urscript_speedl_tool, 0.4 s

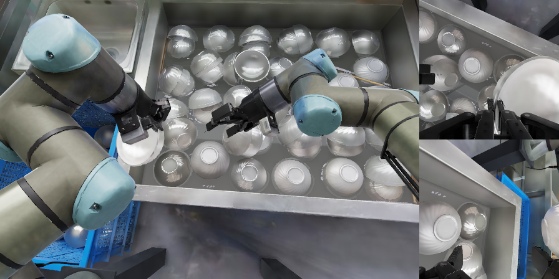R -9 618 240, -74 64 -22, -64 -77 -9, 87. L -159 524 220, 13 99 5, -93 14 -35, 6. Camera 901, -5 94 33, 100 5 0

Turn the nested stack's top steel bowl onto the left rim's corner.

speedl(in_tool([0.014, -0.034, 0.100, 1.31, -0.17, 0.13]), a=5) # right
rq_move(0) # right
speedl(in_tool([-0.019, 0.185, 0.167, -0.82, -0.01, 0.00]), a=5) # left
rq_move(255) # left
